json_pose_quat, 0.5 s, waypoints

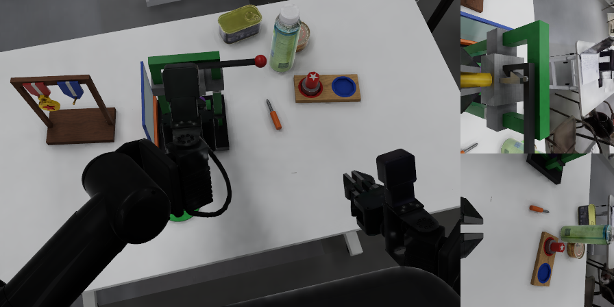R 376 -235 116, 76 14 -64, 18 -98 0, 10. L 532 41 200, 81 -5 -59, -6 -100 0, 16. Camera 136 32 900, 39 -6 -92, -16 -99 0
{"right": {"position": [0.376, -0.235, 0.116], "rotation": [0.038, -0.902, -0.082, -0.422], "gripper": 0.010}, "left": {"position": [0.532, 0.041, 0.200], "rotation": [0.013, 0.890, -0.028, 0.454], "gripper": 0.016}}

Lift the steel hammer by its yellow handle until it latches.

{"right": {"rotation": [0.039, -0.902, -0.082, -0.422]}, "left": {"position": [0.533, 0.042, 0.195], "rotation": [0.011, 0.888, -0.027, 0.459], "gripper": 0.040}}
